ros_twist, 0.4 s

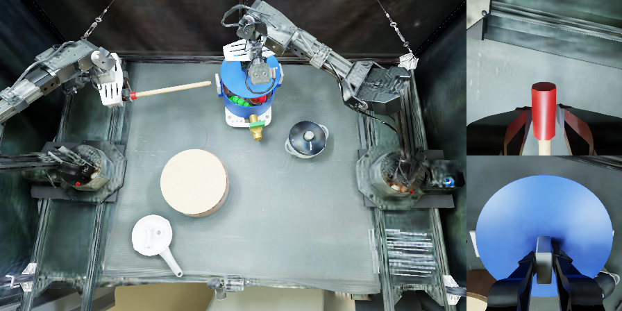R 277 -25 185, -1 -1 -100, 20 -98 1, 16. L 201 336 146, 2 -2 -100, 98 19 2, 22. Camera -211 12 924, 29 1 -96, 2 -100 0

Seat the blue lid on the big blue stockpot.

right_twist: {linear: {x: -0.001, y: 0.002, z: -0.069}, angular: {x: 0.00, y: 0.00, z: 0.00}}
right_gripper: {position: 0.000}
left_twist: {linear: {x: 0.000, y: 0.000, z: 0.000}, angular: {x: 0.00, y: 0.01, z: 0.00}}
left_gripper: {position: 0.000}
